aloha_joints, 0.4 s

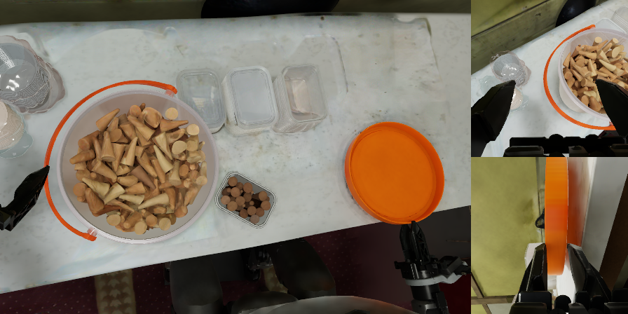R joints 19 -16 -40 42 63 45 74, 131 -291 29, 99 12 -4, -4 0 -100, 21. L joints 21 83 63 5 -31 53 -81, 232 346 279, 69 -38 -62, -47 -88 2, 82. Camera 153 199 704, 17 -21 -96, -4 -98 21
[0.367, 1.452, 1.092, 0.081, -0.547, 0.922, -1.420, 1.00, 0.333, -0.272, -0.690, 0.730, 1.092, 0.789, 1.284, 0.26]

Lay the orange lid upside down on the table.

[0.367, 1.452, 1.092, 0.081, -0.547, 0.922, -1.420, 1.00, 0.332, -0.276, -0.686, 0.729, 1.082, 0.795, 1.268, 0.00]
